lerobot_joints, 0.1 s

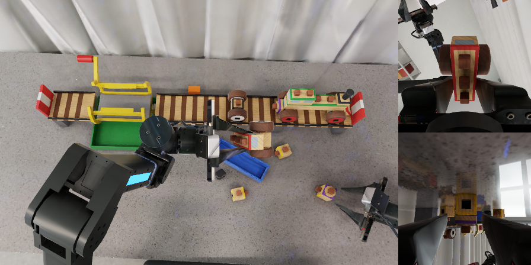R joints -57 144 66 -49 -50 -136, 239 -377 39, 43 74 -52, -87 49 -2, 45. L joints -27 129 56 79 66 20, 337 -94 258, -4 -100 6, 91 -1 43, 31. Camera 150 3 845, 33 1 -94, -1 -100 -1
{"right_j1.pos": -57.0, "right_j2.pos": 143.9, "right_j3.pos": 66.1, "right_j4.pos": -49.2, "right_j5.pos": -50.2, "right_j6.pos": -135.7, "right_grip.pos": 54, "left_j1.pos": -26.6, "left_j2.pos": 128.8, "left_j3.pos": 55.9, "left_j4.pos": 79.4, "left_j5.pos": 65.5, "left_j6.pos": 20.1, "left_grip.pos": 37}

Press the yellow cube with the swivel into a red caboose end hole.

{"right_j1.pos": -57.0, "right_j2.pos": 144.1, "right_j3.pos": 66.1, "right_j4.pos": -50.6, "right_j5.pos": -50.2, "right_j6.pos": -135.9, "right_grip.pos": 55, "left_j1.pos": -26.6, "left_j2.pos": 128.8, "left_j3.pos": 55.8, "left_j4.pos": 79.4, "left_j5.pos": 65.5, "left_j6.pos": 20.1, "left_grip.pos": 0}
